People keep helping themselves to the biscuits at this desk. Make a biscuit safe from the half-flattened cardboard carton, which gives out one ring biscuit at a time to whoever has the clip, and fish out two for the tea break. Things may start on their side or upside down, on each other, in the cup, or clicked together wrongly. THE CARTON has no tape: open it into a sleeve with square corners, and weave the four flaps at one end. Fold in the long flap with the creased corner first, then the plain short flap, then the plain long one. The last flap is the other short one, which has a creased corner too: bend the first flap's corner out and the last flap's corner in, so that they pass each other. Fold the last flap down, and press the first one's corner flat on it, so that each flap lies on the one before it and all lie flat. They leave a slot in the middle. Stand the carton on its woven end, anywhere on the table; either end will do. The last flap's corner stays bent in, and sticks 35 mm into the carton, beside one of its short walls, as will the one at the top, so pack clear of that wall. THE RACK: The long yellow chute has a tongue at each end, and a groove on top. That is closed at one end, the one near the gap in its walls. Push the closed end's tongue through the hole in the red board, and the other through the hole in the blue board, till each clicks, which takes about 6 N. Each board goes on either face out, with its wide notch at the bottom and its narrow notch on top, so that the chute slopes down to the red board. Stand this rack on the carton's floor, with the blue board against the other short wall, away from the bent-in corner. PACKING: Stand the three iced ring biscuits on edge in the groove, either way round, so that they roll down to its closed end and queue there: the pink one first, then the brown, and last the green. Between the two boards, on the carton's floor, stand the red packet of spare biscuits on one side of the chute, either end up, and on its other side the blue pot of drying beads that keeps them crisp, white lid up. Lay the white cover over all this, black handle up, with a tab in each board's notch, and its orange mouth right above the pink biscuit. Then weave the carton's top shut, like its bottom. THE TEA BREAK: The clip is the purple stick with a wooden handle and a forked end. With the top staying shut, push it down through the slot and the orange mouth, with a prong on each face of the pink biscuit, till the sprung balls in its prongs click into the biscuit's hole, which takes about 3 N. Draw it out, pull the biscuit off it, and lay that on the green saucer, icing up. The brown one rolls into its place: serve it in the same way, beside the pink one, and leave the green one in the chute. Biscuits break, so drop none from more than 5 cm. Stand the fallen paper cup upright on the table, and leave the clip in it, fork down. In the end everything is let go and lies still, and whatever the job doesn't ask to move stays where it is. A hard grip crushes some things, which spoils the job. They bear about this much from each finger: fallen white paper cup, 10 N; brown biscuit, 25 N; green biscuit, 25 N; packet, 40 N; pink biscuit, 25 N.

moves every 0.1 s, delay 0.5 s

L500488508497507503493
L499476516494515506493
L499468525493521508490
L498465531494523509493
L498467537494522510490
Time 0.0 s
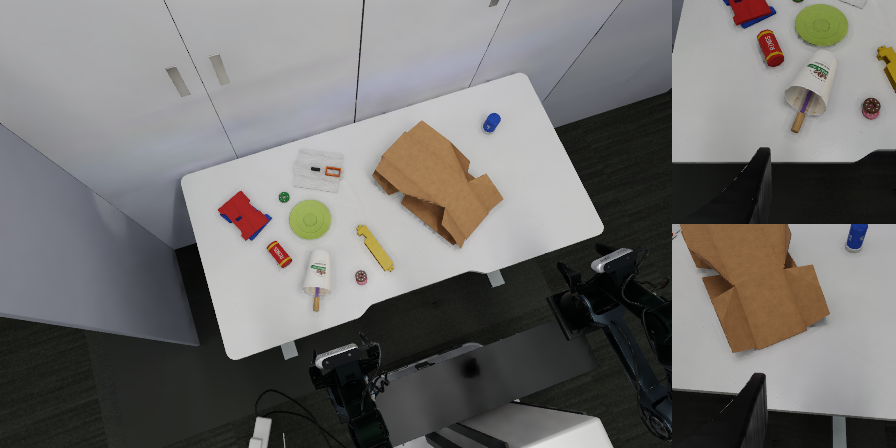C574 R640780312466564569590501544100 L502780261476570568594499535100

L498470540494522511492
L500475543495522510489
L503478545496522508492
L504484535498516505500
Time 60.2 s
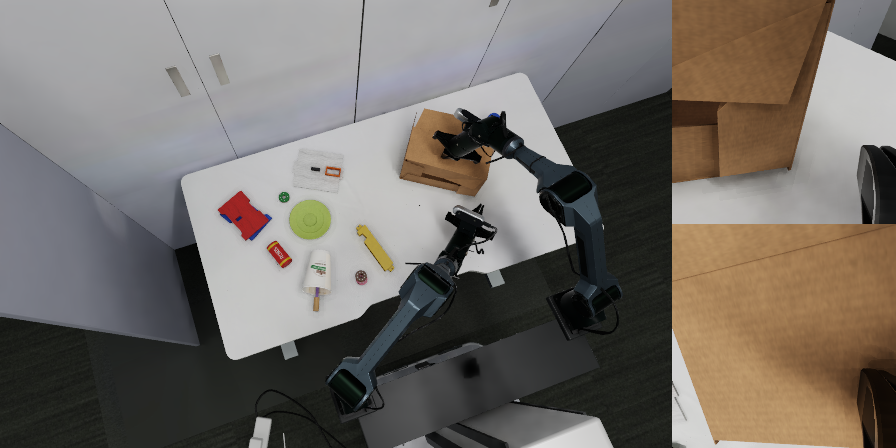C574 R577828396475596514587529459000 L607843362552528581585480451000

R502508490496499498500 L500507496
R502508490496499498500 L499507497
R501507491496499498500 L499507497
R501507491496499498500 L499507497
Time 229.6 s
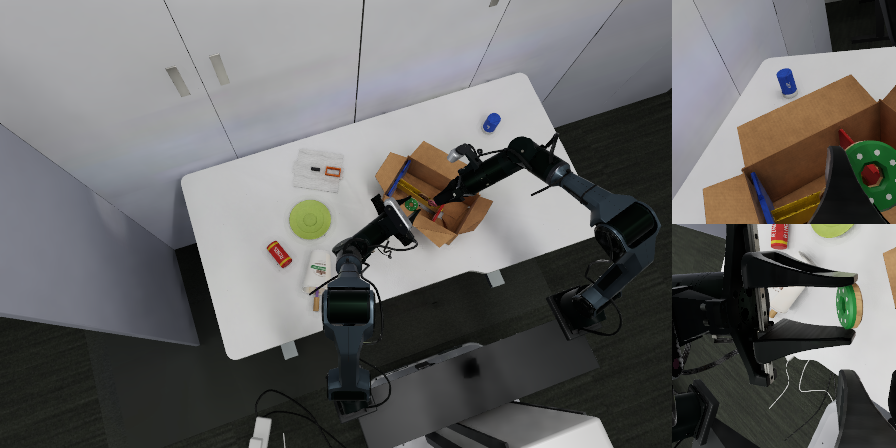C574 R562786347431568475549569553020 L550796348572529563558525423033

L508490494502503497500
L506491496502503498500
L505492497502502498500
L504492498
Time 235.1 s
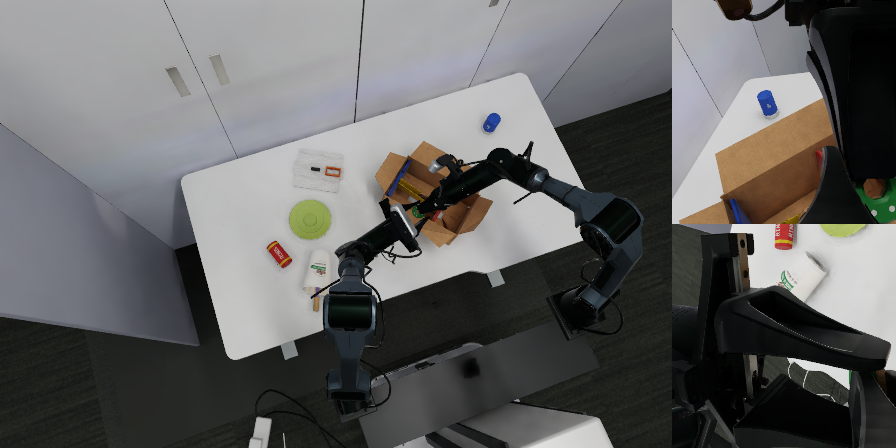C574 R552794342431568474548570553009 L555791343577524558553525419041

R501497504 L496506500
R500496502 L485502492
R499497501 L474497485498499502500
R499497500 L478495486
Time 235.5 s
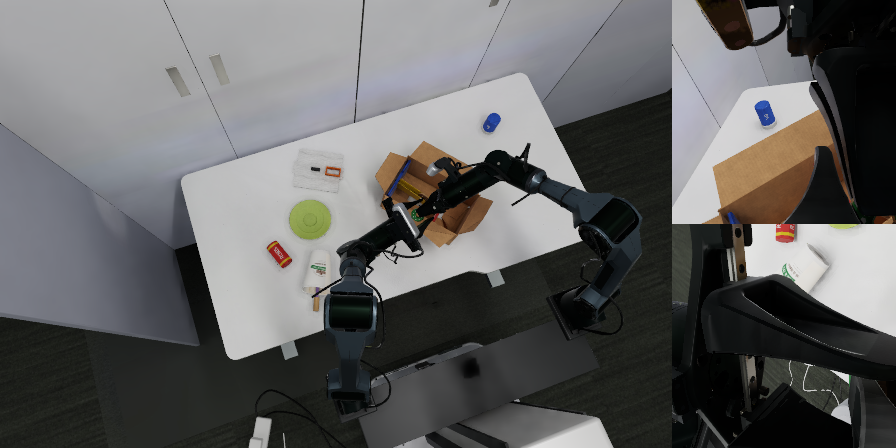C574 R552794341432568473548570553009 L556790343578523558553526419045

R500498500 L477492498496495502506
L475490509492491502506
L480494509493492502500
R499511508504497496500 L477492515493490502511
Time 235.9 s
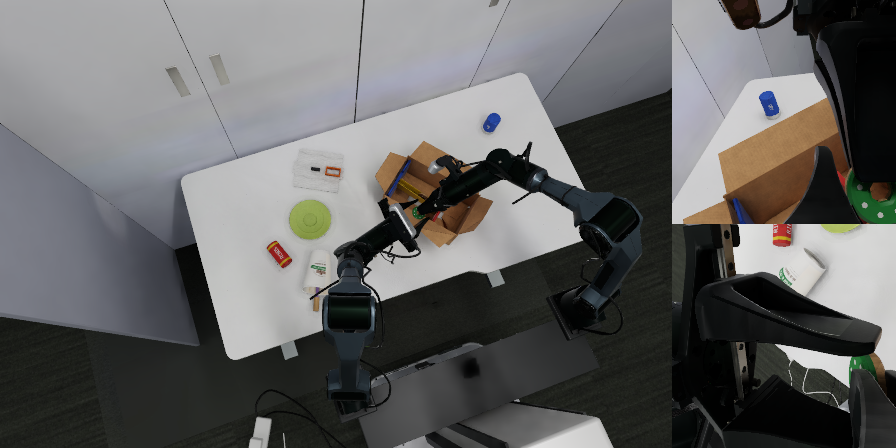C574 R553794343431568474549570552009 L552791343576525560555525420045

R499524517507494491500 L474490518494488503511
R499530519507493489500 L475489518494488503506
R501537520507493487500 L472490519495487502500
R502540521508493486500 L470492519495486502500
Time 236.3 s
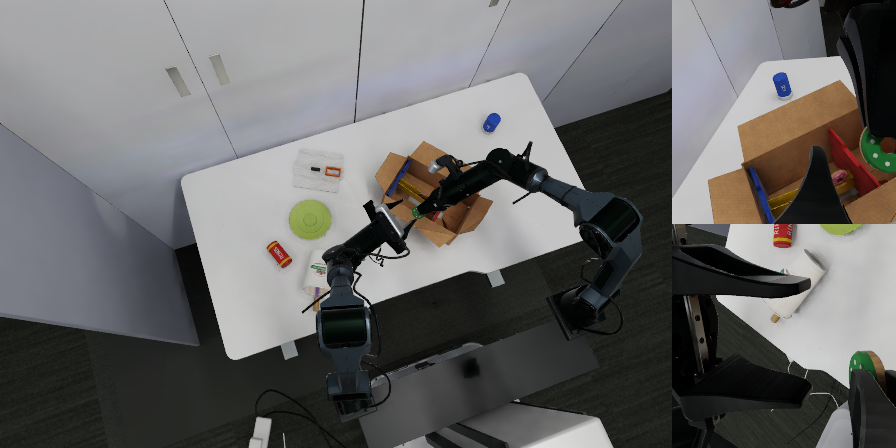C574 R553794343431568474548570553009 L542789343570531565561521424050

R502538520508493486500 L471493518496486501500
R503538521508494486500 L470497517496485501500
R503539523509494486500 L468500517496485500500
R503537523509494486500 L468501517496485500500
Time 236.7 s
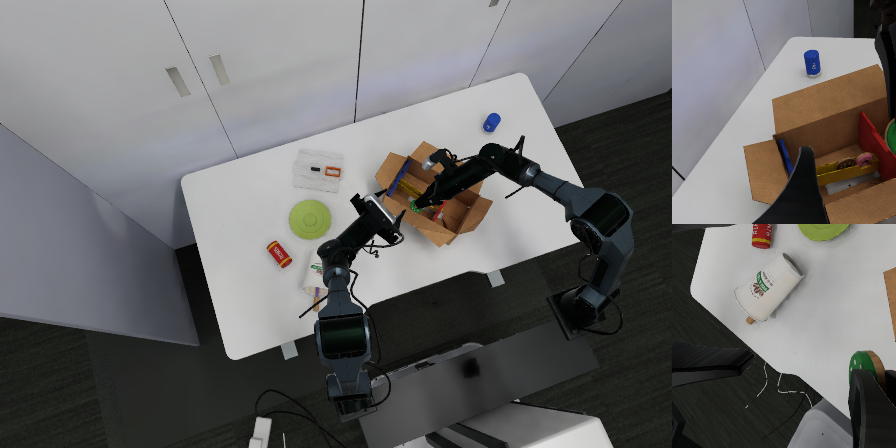C574 R552798349437574476549562561009 L535786348561537570569518430061

R504538524509494486500 L467506516496484499500
R505538525510495486500 L466512515495484499500
R505536525510495487500 L467517514495485499500
R505536526510496487500 L466520513494484499500
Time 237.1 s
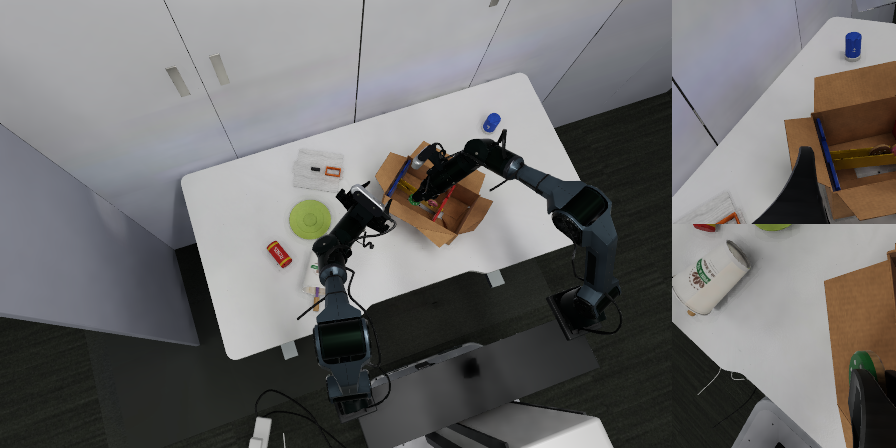C574 R553809357449584480552548571009 L525786353548542577579516441061

R505536528511496487500 L464521511494484499500
R505533525510496488500 L467520509494485499500
R504533516507498491500 L466522507493485499500
R502534508504499494500 L464523505493485499500
